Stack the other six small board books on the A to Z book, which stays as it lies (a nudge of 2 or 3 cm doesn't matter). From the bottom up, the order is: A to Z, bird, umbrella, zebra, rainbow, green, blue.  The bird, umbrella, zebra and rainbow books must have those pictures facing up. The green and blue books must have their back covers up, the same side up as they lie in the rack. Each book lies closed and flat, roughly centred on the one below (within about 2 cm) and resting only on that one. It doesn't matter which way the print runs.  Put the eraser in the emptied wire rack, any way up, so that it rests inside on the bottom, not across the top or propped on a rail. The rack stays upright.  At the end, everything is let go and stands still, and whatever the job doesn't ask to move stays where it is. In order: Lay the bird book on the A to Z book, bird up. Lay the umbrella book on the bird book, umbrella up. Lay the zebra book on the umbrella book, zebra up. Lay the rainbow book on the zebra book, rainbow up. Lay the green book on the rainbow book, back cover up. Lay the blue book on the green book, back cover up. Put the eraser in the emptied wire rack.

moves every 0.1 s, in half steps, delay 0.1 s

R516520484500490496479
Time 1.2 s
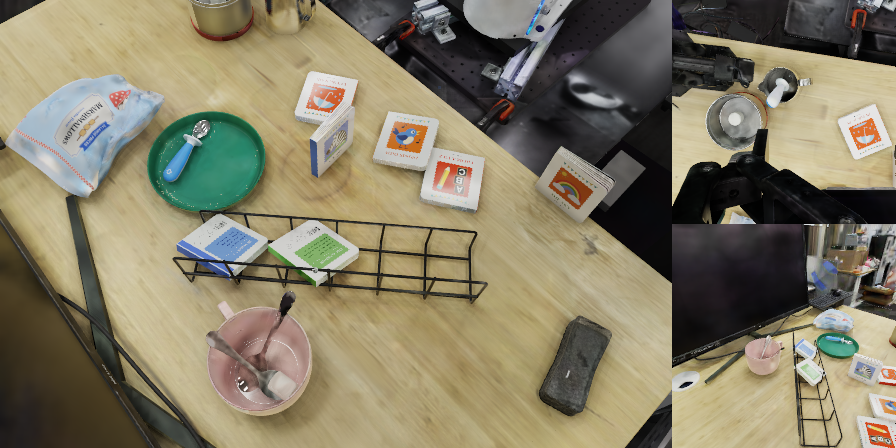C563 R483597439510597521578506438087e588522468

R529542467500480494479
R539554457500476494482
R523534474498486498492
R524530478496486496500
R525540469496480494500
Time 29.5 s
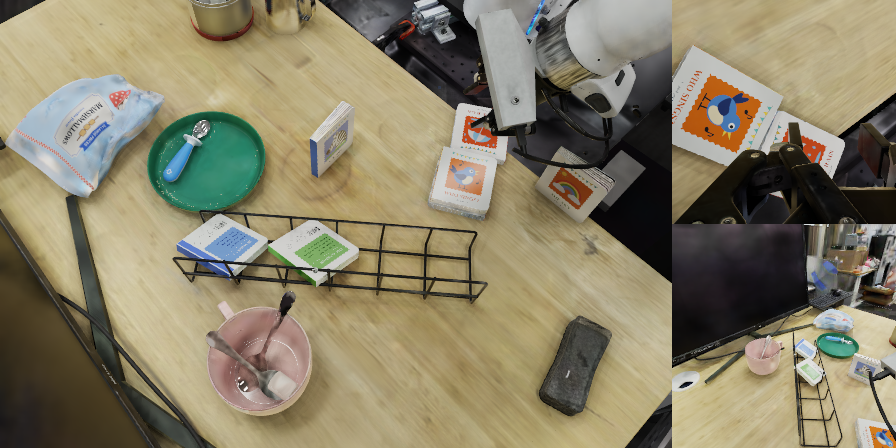C563 R551662382462587531480460589045e588521447

R539512527520470516500
R541518525520470514500
R540518521518470514500
R540520517518470514500
R540522517518470514500
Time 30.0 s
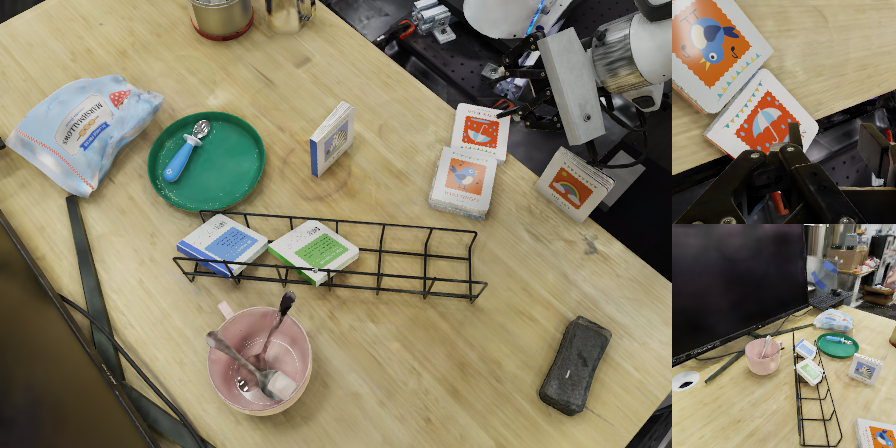C563 R561665389442575531462441572045e588521442

R540526513518470514500
R536526509518470514500
R538530505518468514500
R536532501516468514500
R532534497516468514500
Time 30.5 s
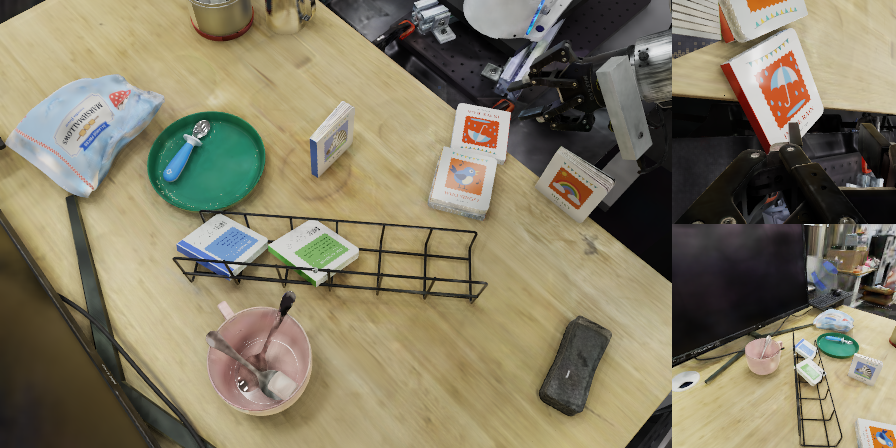C563 R571672392426563523452426547045e581526424

R530534497516470514500
R518522496508484508500
R510522494506484508500
R504520490510480508500
R510528498510480510500
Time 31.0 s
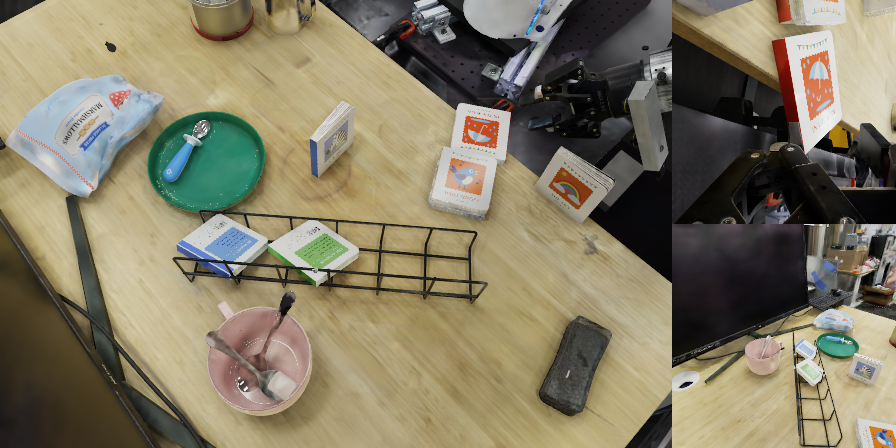C563 R576678391416554512451417528045e579536406

R508520498506490506500
R498512494504492504500
R494512496504490504500
R494516498506488506500
R494518498506488506500
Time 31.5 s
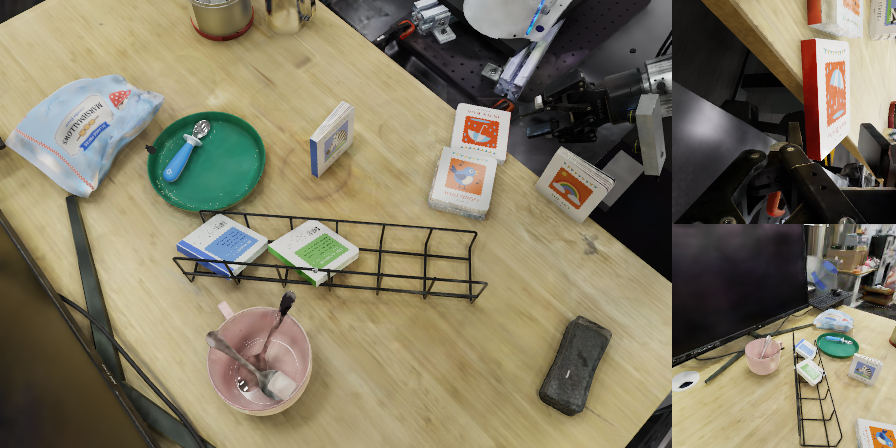C563 R576683391413549505453414518045e581542398

R496514496506490506500
R496514496506490504500
R498508498502494502500
hold
hold
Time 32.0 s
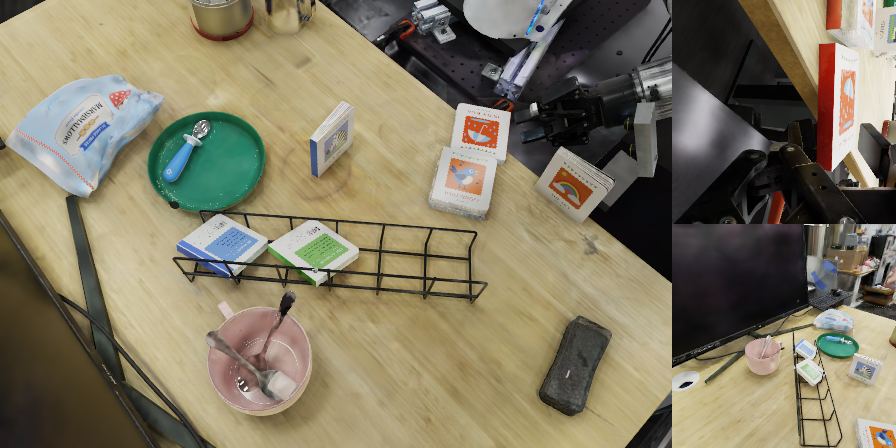C563 R575685390411546500455412511045e582546394

hold
R476506504
R452512507502496500500
R438514505
R444508501
R472500497
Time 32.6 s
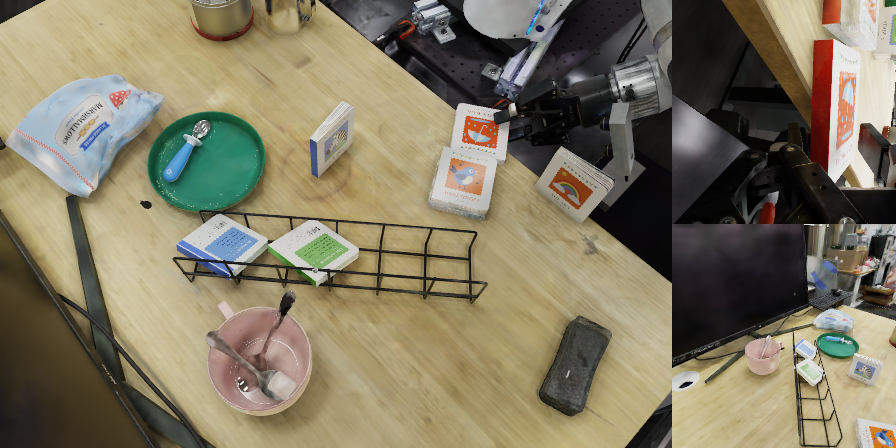C563 R565687391411545499455411510045e579545395

R494496500
R502484502
R498470502
R492462502
R492464504
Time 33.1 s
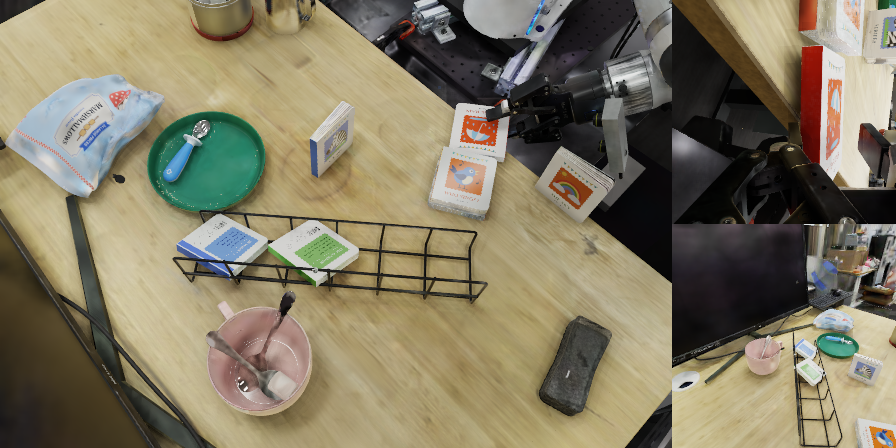C563 R563684390411545498455411510045e578542399

R494478506500502500460
R498488504500502500460
R502498502502502500460
R500500502502500500468
R500500500500500500478
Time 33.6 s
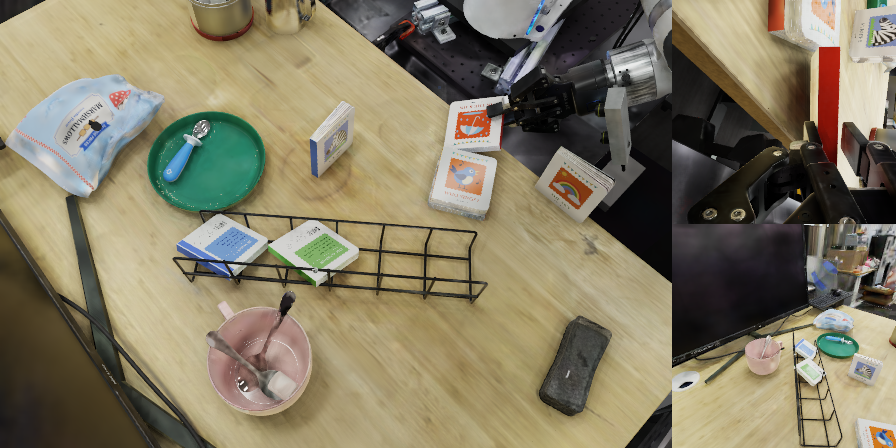C563 R563680391411545499455411510014e579536405

R500500502500500500487
R500476500500500500488
R500454500500500500488
R500438500
R502442504
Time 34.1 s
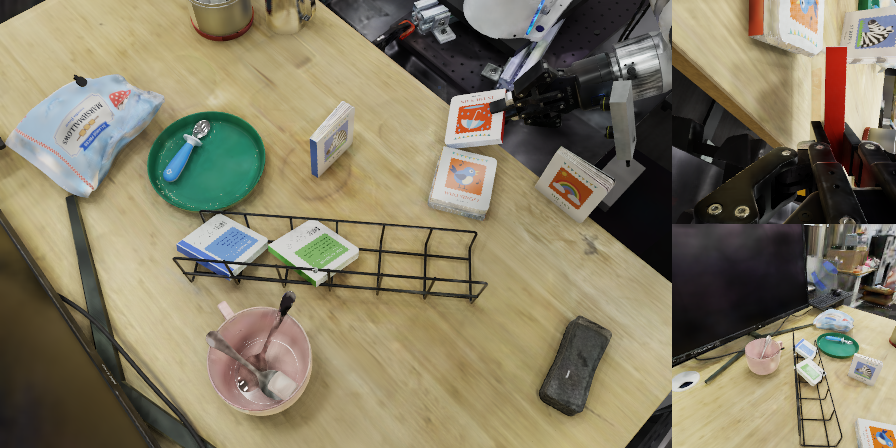C563 R562674390411545498455411511013e580533410

R500468506
R498490504
R500506502
R500504500
hold
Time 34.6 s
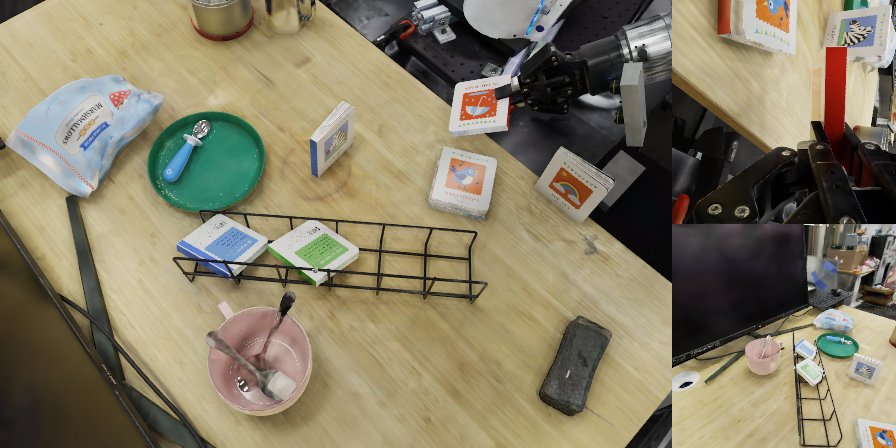C563 R563668391411546499455412510013e583527421

hold
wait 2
R492498478500488502490
R483498454498474502490
R475506438498468502490
R475514440500470500490
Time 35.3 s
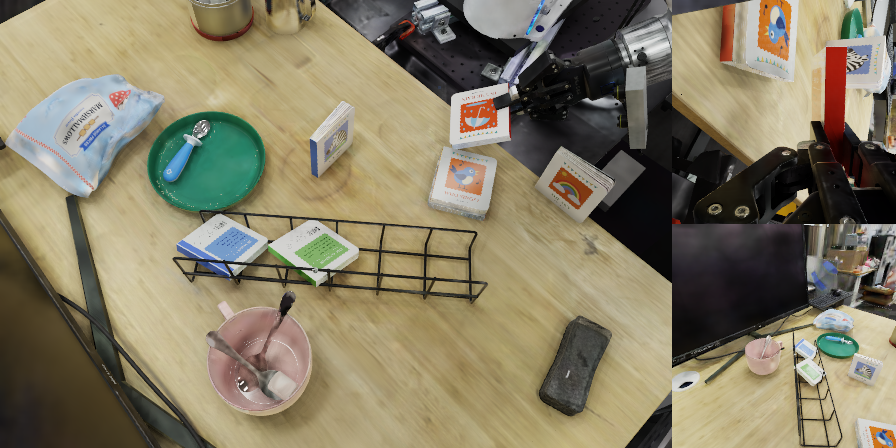C563 R561668385411544488455411506013e583527421

R483512462502484500490
R487508466502486498490
R489502462500482498490
R485502460500482498490
R486504478502490500490
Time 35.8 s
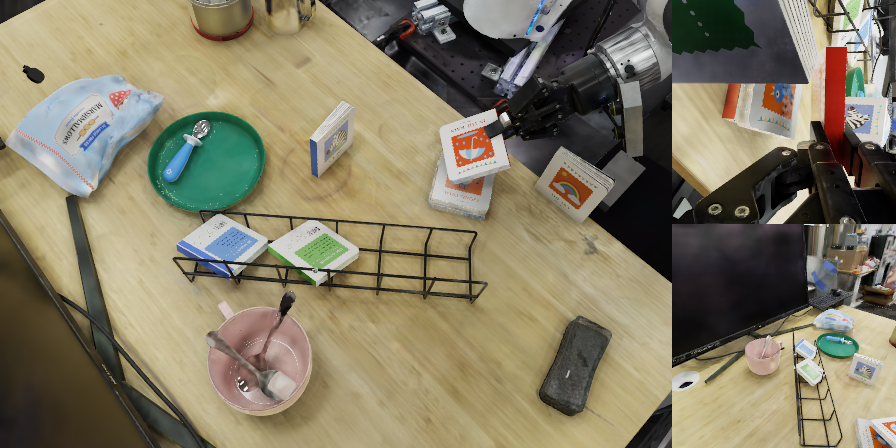C563 R557670374415544472454411497013e581527420

R494506480500490500490
R496510482500490498490
R492512486500490498490
R492510486502492498490
R494508488500492498490
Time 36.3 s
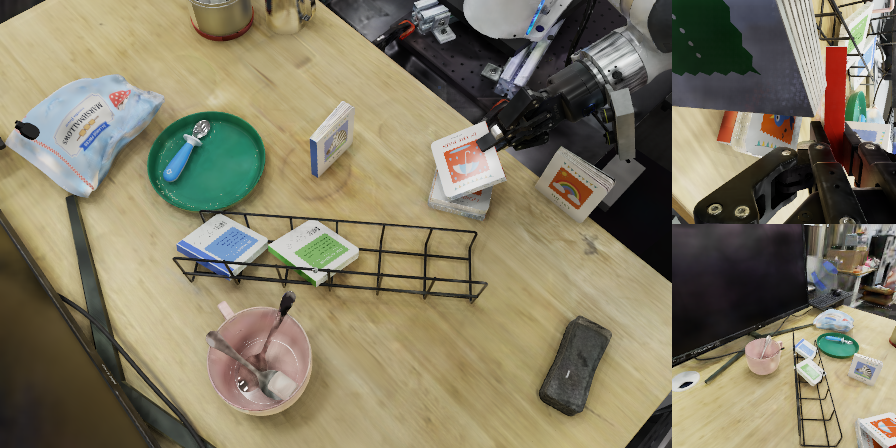C563 R554671369418545465454411493013e579528419

R494508488500494498490
R492508488500494498490
R496506490502494498490
R498504496
hold
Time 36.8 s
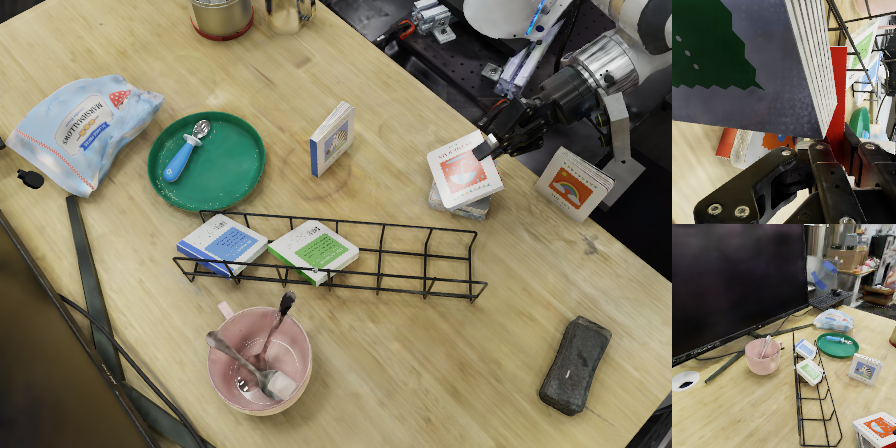C563 R553673367421546461454412490013e577528419

hold
hold
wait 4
R504514498500500502527
R508528498498500502527
R524524504498502500526
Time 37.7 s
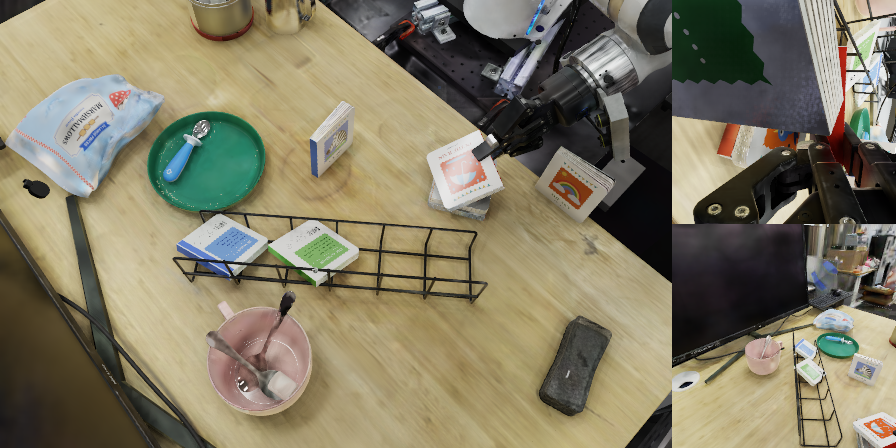C563 R554675367421546460454412489023e577529417

R536510507500502500516
R544492509500500500507
R548496513
R526470509
R516446506
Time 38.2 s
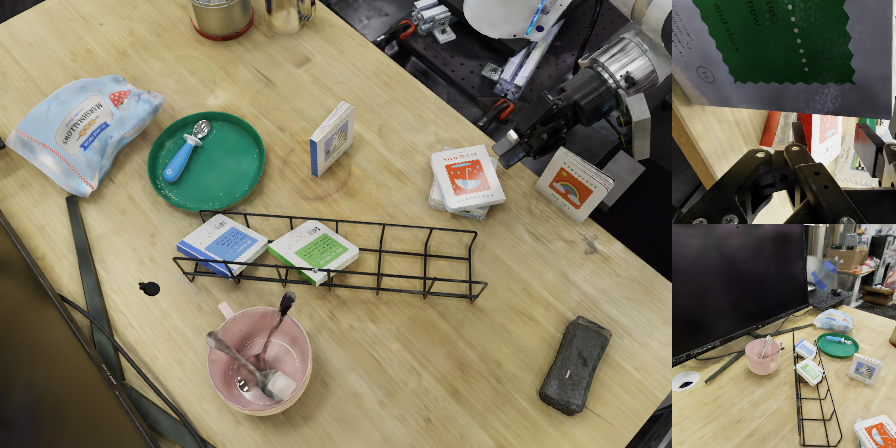C563 R562675368421546460454412489040e580530415

R514428504
R514430510
R508464508
R502490504
R498510504
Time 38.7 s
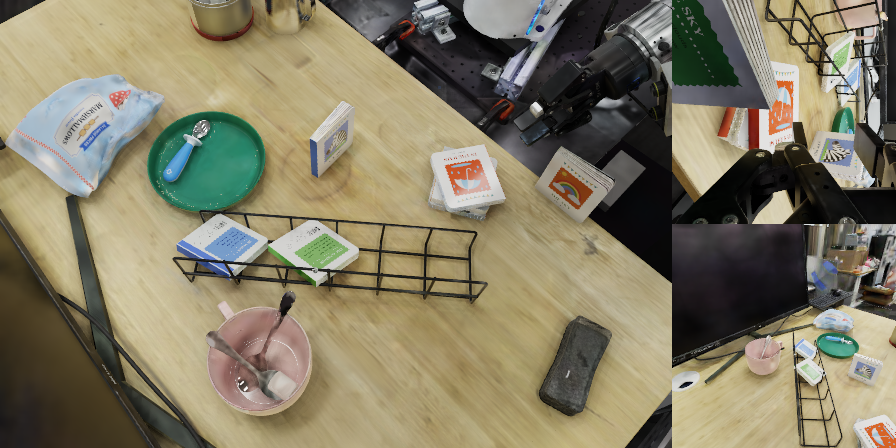C563 R566661369421546460454412489040e589522438

R498506498
hold
hold
hold
R476486510488514502515
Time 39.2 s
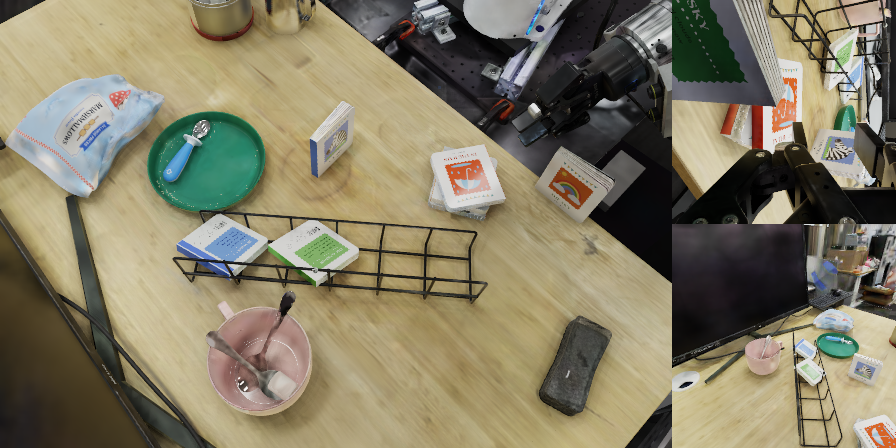C563 R565662369421546460454412490040e588522437

R452470521478526502515
R445468527476532504512
R452474525474530503500
R456482521474530503500
R458486519476530498500
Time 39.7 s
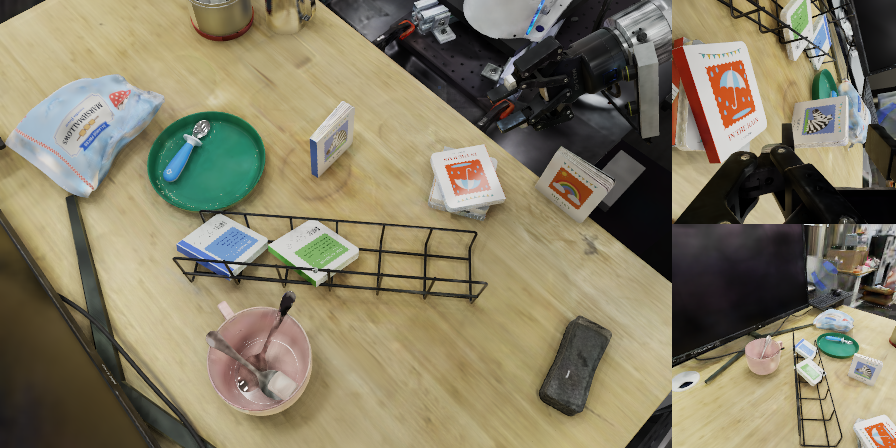C563 R554656374412537471457411518055e588522439

R460484515476532498500
R464484515476532500500
R466486515476532500500
R468490515478532498500
R468488513478532498500
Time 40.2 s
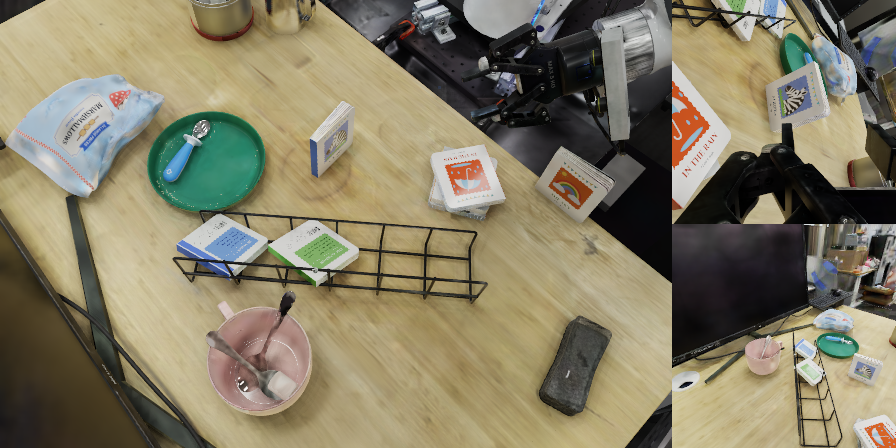C563 R544652378406533490467420549055e586522436

R470488513476532498500
R472490513476532498500
R472492511478532498500
R474492509478532498500
R474494509476532498500
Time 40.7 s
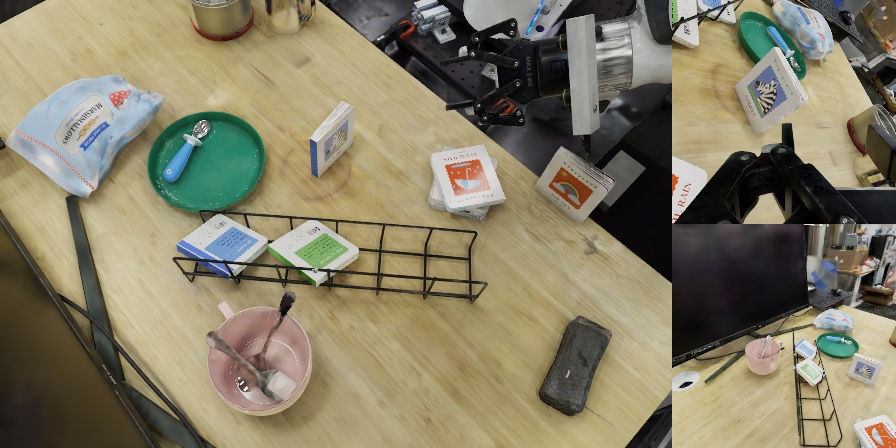C563 R536649381406534510484434573055e583522434

R474494509476532498500
R474494507478534498500
R476494504478534496500
R476494502478532496500
R478494504478532498500
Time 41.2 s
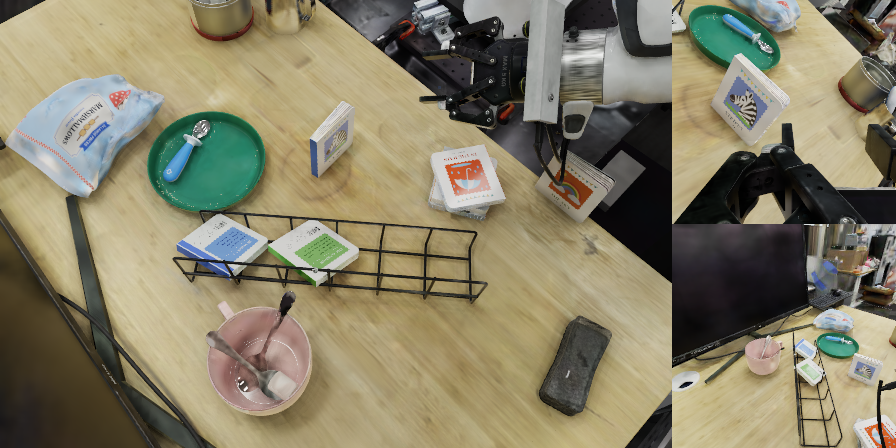C563 R529647383413539530508451587055e580523433

R478494504476532498500
R480496500476532496500
R480498498478532496500
R480496500478532498500
R480496498478532498500
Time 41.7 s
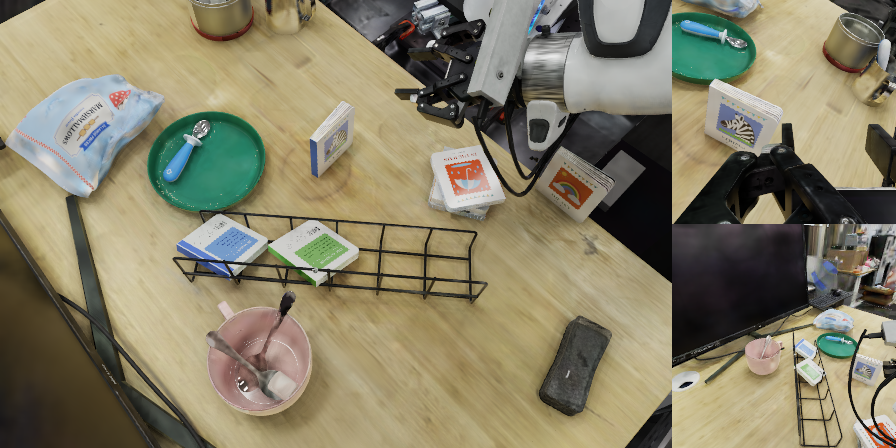C563 R522646383424548544534470589055e577523433

R482500498476532496500
R482500496476534496500
R482500496478534496500
R482500494478532496500
R482502492476532496500
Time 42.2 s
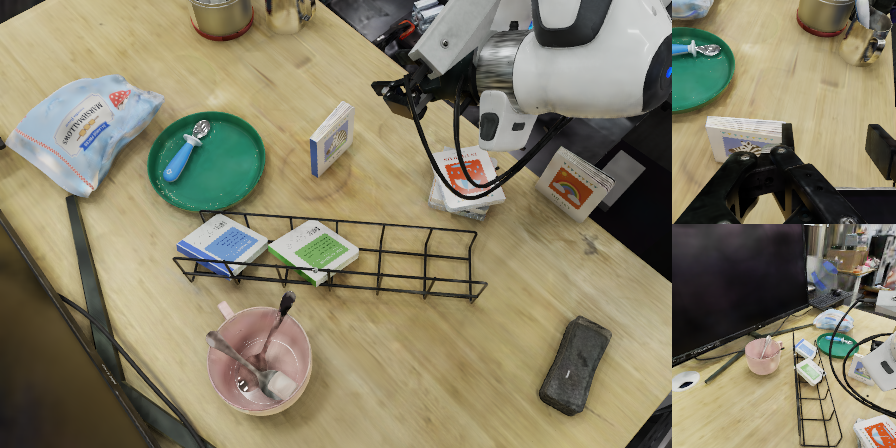C563 R517645383440559554560488579055e574523433

R482502494476532498500
R484502494478532498500
R486502494478532498500
R486502492476532496500
R484504492476532496500
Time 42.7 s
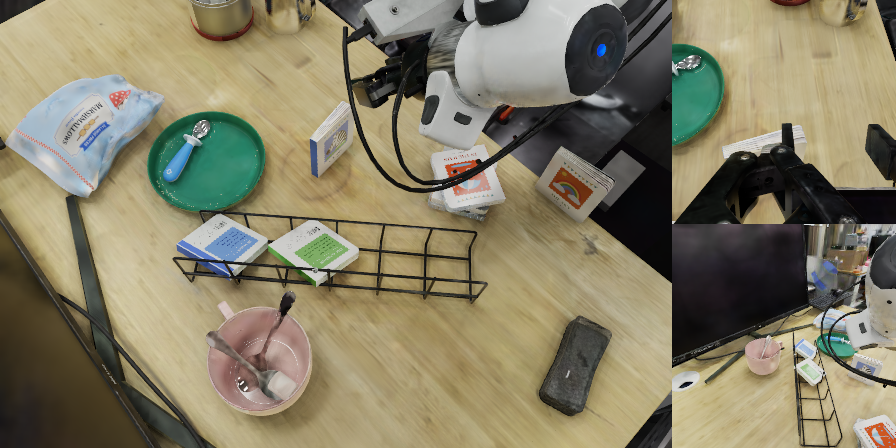C563 R512646382457571556581502559055e571523434

R484502494476532498500
R486502494476532498500
R488504492476532498500
R486504492476532498500
R486506492478532498500
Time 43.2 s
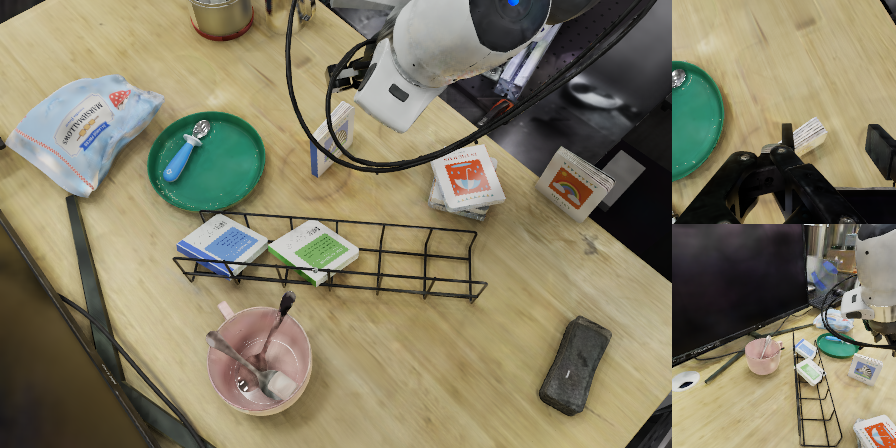C563 R507647380474583550595511531055e569522435

R486504492476532498500
R488506492476532498500
R488506494476532498500
R490510496476532498500
R488510494476532498500
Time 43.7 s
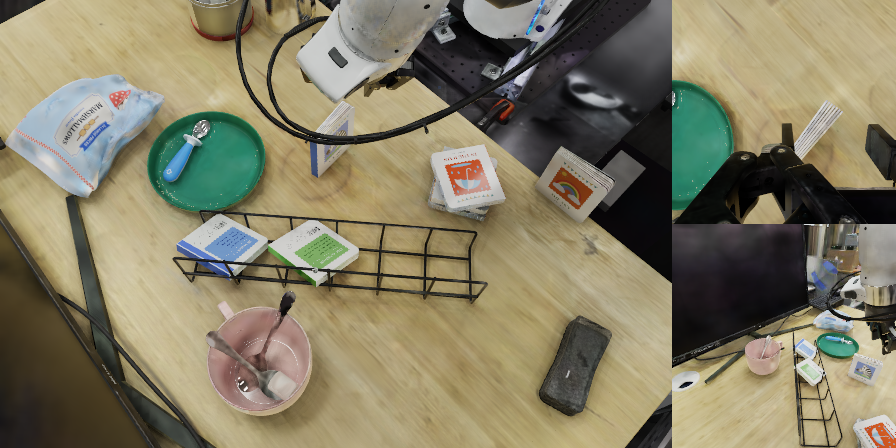C563 R503649379488592537599514498055e568522437

R492512494476532498500
R492512494476532498500
R494512494476532500500
R494512496476532500500
R500508496486518500500
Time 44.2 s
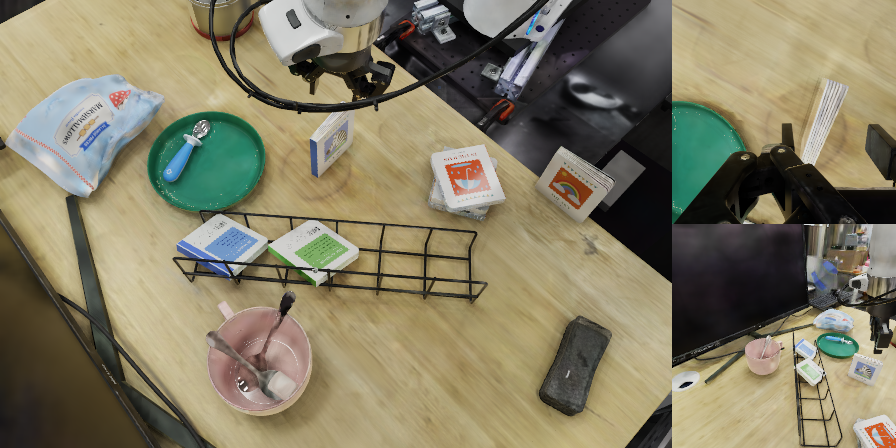C563 R500653378497598520594509466055e567522440

R500508496486516500500
R500508494484524500500
R498508498484520500500
R500508500484520500500
R502508492482524500500
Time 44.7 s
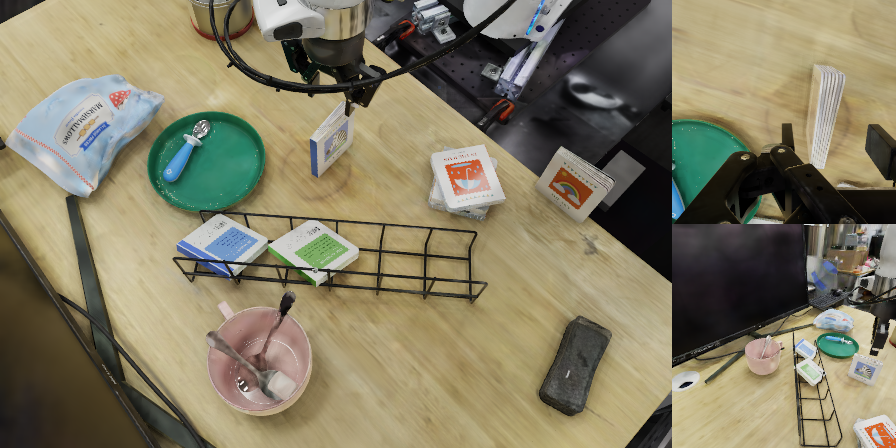C563 R499656378500600508585504448055e568521441

R500508498484520500500
R500504500492508500500
R502496496
R502494496
R502496496
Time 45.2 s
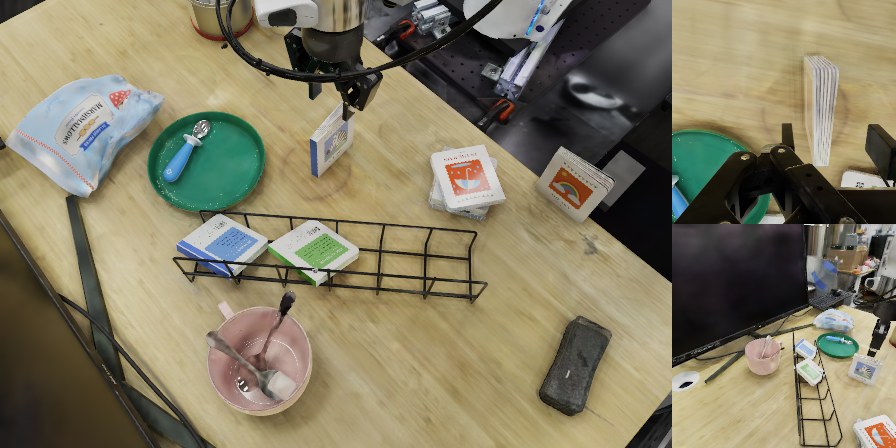C563 R499657378501600500579500439055e568521442

R500496498
hold
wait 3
R500524498
R498550498502500502500
R496566496
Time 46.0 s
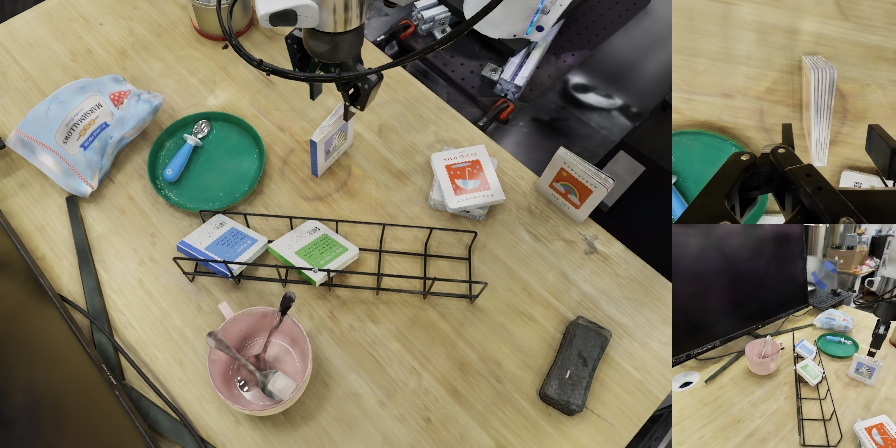C563 R499659377501600500579499439055e568521441

R494560498
R496530500500500500460
R498514500500500500460
R498504498500500502460
R498504498500500502460
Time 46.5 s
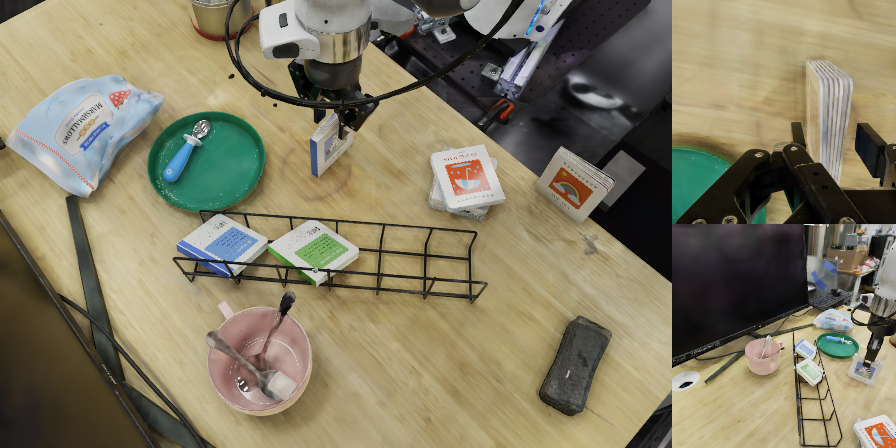C563 R499669377500600500579500439032e560523437

R498504500500500500469
R498504500500500500479
R498462498500500500484
R498422498500500500484
R502430500500500500484
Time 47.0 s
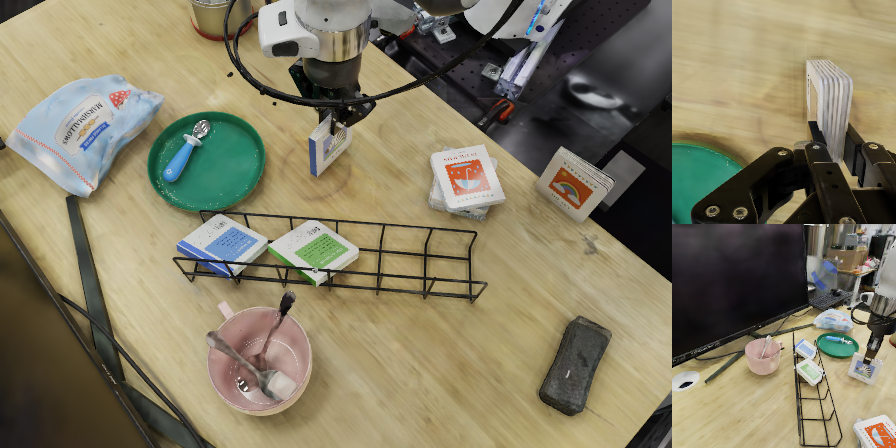C563 R498665377500600500579500439017e561523437

R506474504
R502516500
R498510498
R498494500
R502494502
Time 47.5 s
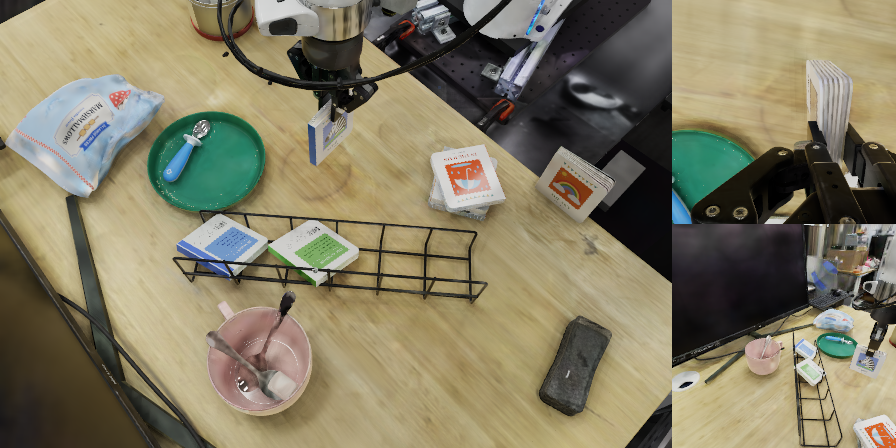C563 R499660377500600500579500439017e567522441

hold
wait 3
R528488499496494488490
R556476497490488476490
R550476497490490478490
R548486495492490480490
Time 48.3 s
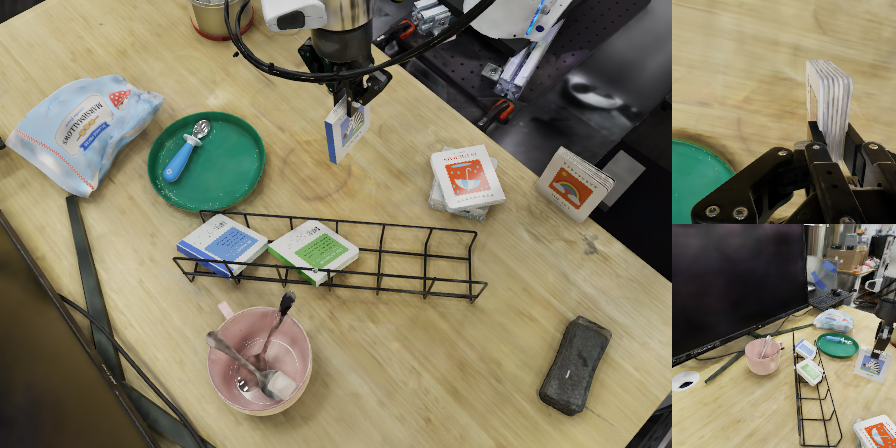C563 R505656377510599497582490443017e570521443

R562502495491486474490
R574500485487484466490
R562498485487484466490
R556502483489484468490
R554506479489484468490
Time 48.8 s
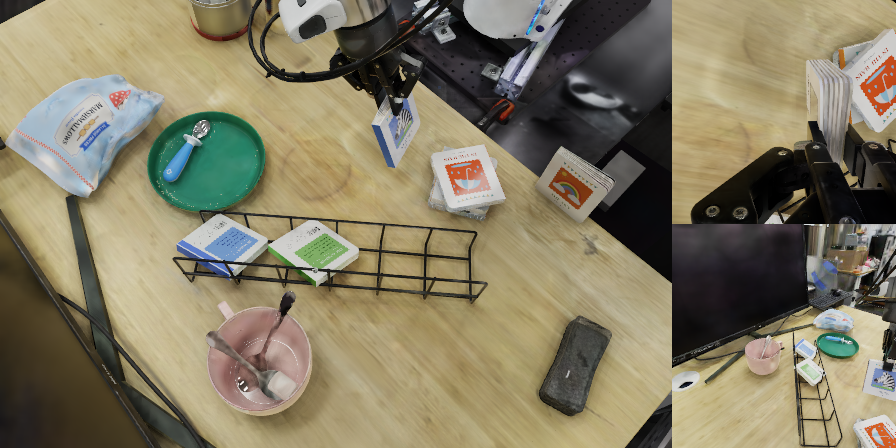C563 R521655375535593491583465457017e570521443

R550508475489484468490
R546508475489484466490
R539514473489484466490
R537516473491486466490
R533518473491486466490
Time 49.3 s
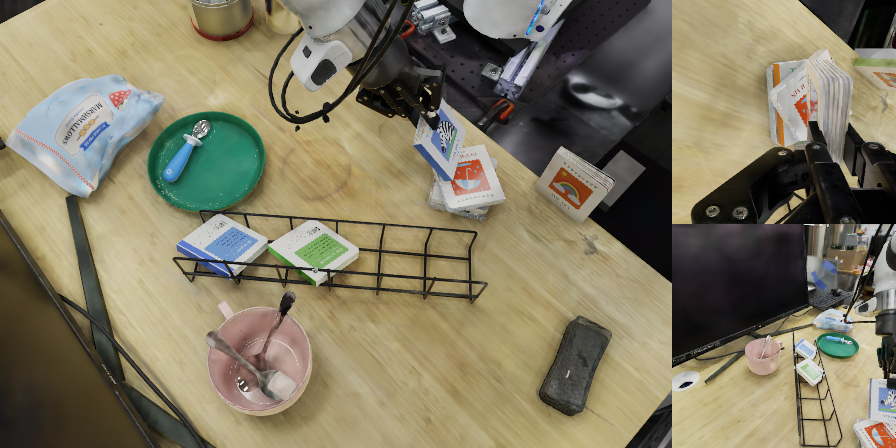C563 R534658370561578490574439473017e560524436

R528520475491484468490
R512514484494490480490
R508516488496492482490
R514512492494492480490
R514520490496492478490
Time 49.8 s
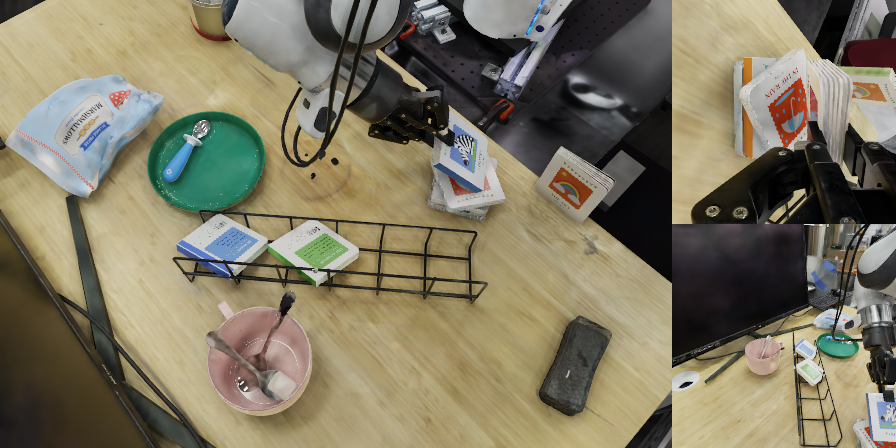C563 R540662366578563494561422485017e548531427

R502518492498496488490
R504506494498496490490
R506502498496494490490
R506514498498494486490
R502518496498494488490
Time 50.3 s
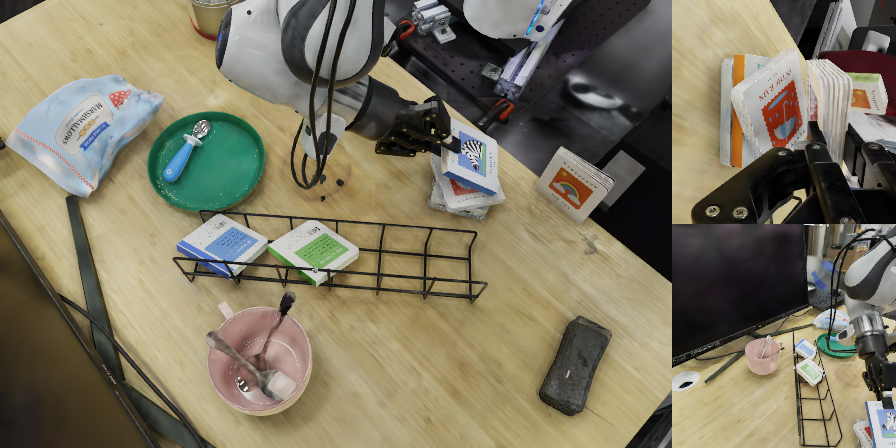C563 R543665365585553496552415490017e540536422

R502514496498494488490
R502508498498496490490
R500504500498498494490
hold
hold
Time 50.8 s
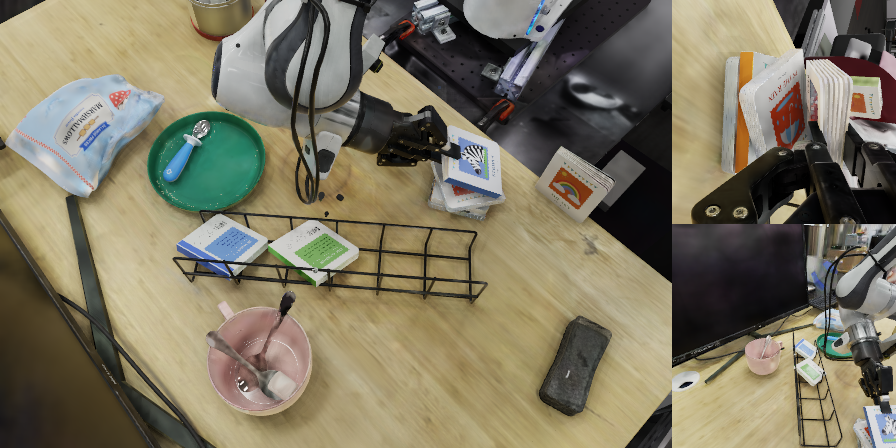C563 R543668364589546498546411493017e535542419

hold
hold
hold
R498512500502500500528
R496522500502500500528
R494530498500498500527
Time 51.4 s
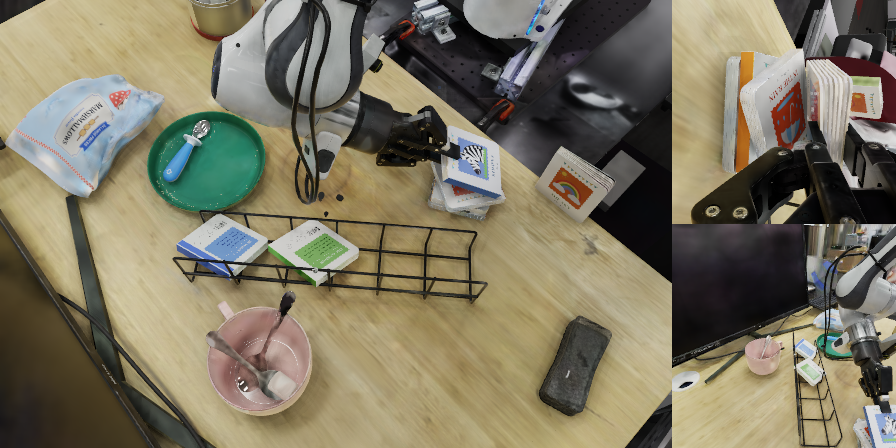C563 R543669364589546498546411493022e534542419

R494528498498498500518
R478514498500500500508
R464502501
R454494503
R456494503
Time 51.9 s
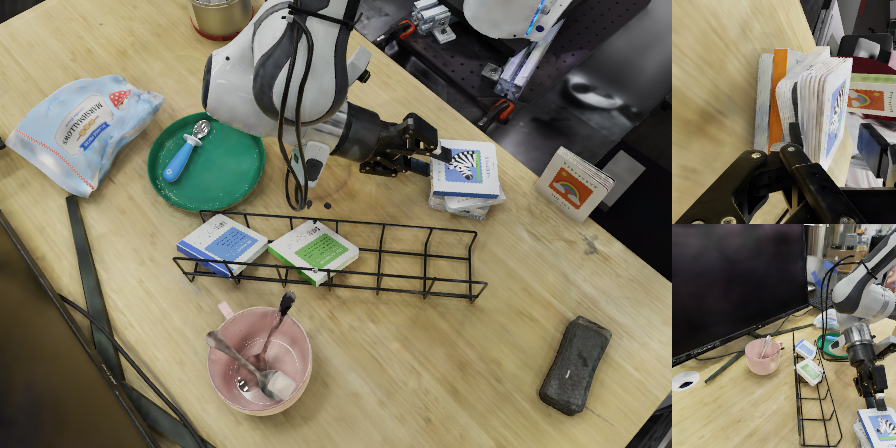C563 R538673364589546498546412493045e531545417

R470472501
R480446498
R486428500
R486428502
R494464504
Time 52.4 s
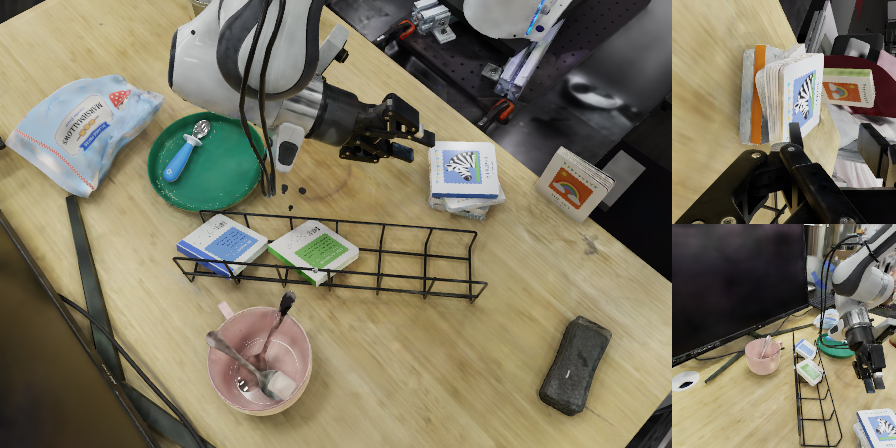C563 R531662364589546499546412493045e532543420

R498490502
R502506500
R500504498
hold
hold
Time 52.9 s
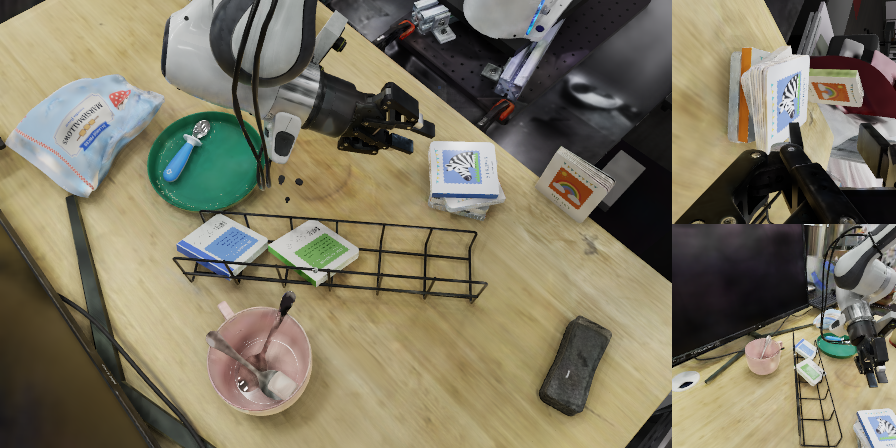C563 R531659365589546499546411493045e535540421

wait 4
R514496494496490512510
R528492489492482524510
R548496485493478532508
R554504489493480532500
R550518493491480530500
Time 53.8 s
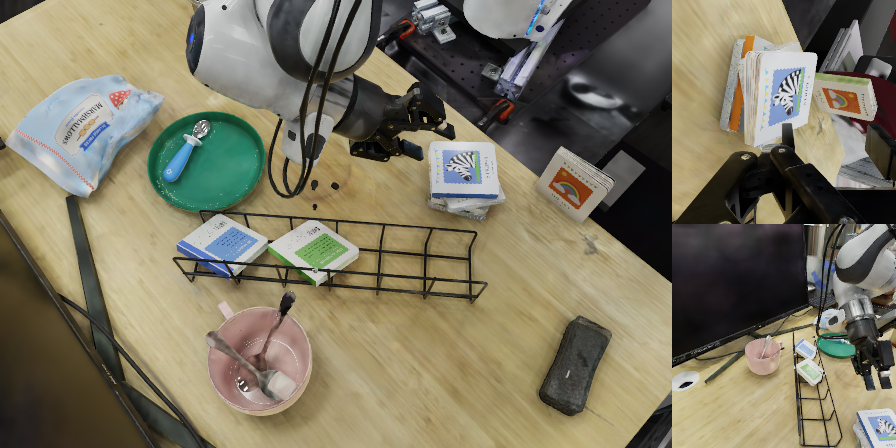C563 R537658362580560507560420504055e543535422

R552518493491478530500
R556512491491478530500
R556512491491480528500
R556512493491480528500
R556510495491478528500
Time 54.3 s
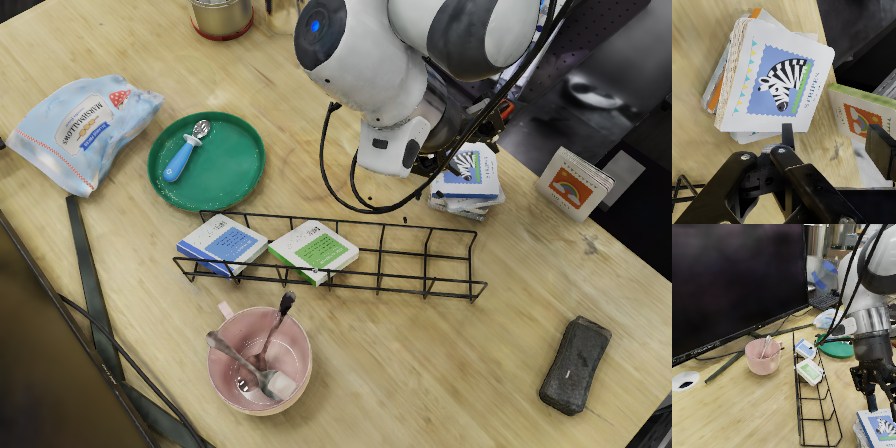C563 R551662358559579514576439525055e558528426

R560504493489478530500
R560500495489480528500
R558496499489480528500
R558494499489478528500
R560488497487478528500
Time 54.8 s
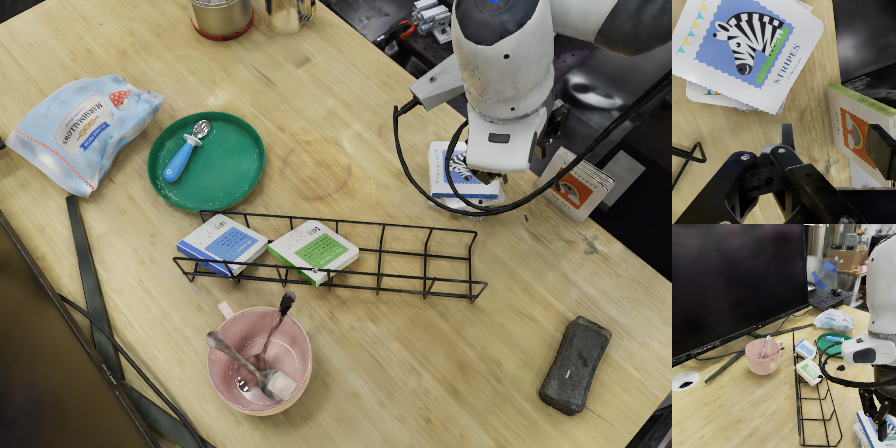C563 R566662356534593515580463547055e572523433

R560486501487480526500
R552484505486482524500
R542484505488484520500
R534486505490488516500
R518492504494494510500
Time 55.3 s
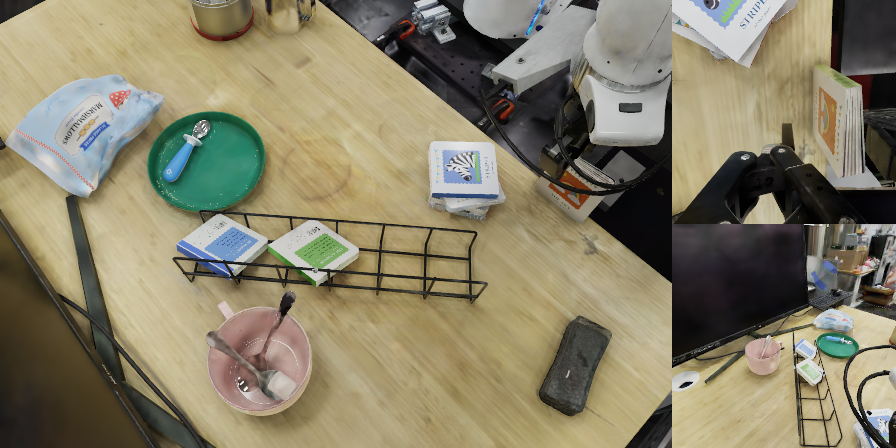C563 R581658356513599508575485564055e584521444

R514498504496496508500
R512500504496494508500
R518498506494494510500
R514496508494496508500
R510498508496496508500
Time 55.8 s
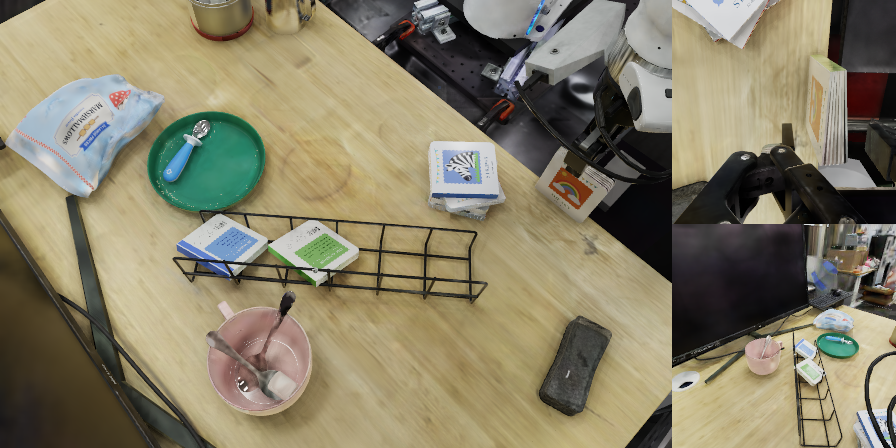C563 R586657356505600504572494569055e588521449

R510498504496496506500
R512498504496496506500
R508498506496496506500
R502500504
hold
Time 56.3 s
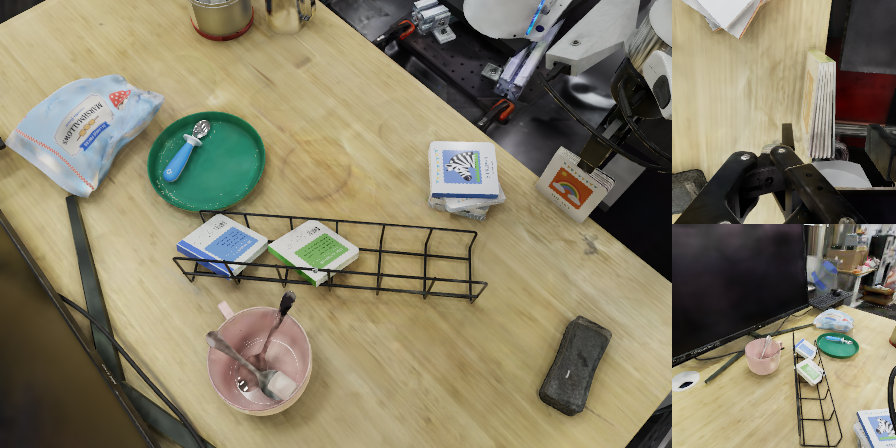C563 R589656357501600500569499572055e590521452

R496502502
R496502502
R496502502
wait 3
R502526502
R502550502
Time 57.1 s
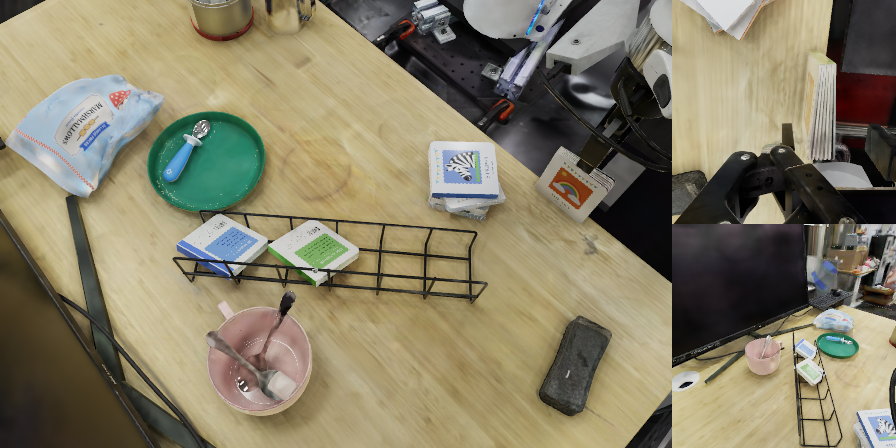C563 R588657357500600500569500572055e590521451

R502564500
R498556496
R500530498500502500460
R502516500500502500460
R500502500500500500460
